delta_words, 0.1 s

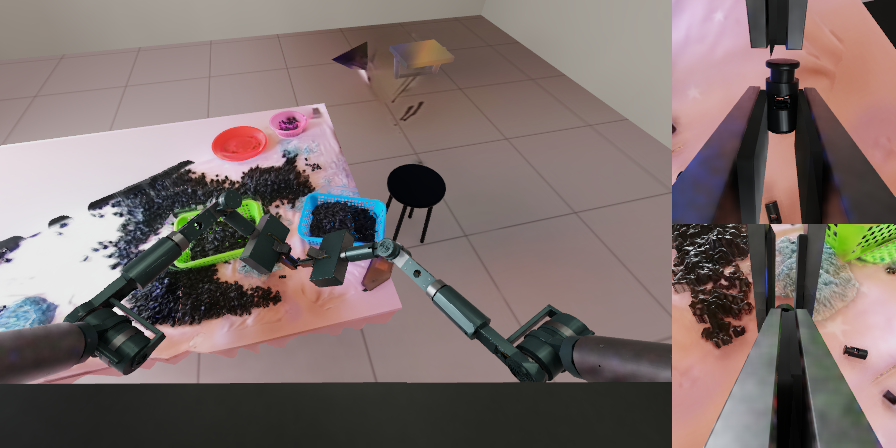R -93 766 419, -76 62 19, 24 0 97, 0. L -129 784 426, 59 79 -16, -26 0 -97, 10. Base. Camera 911, 0 80 59, 100 0 0

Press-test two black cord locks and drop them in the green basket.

R left 1 tipaway 0 L right 0 tipaway 0 close 7 B500500500
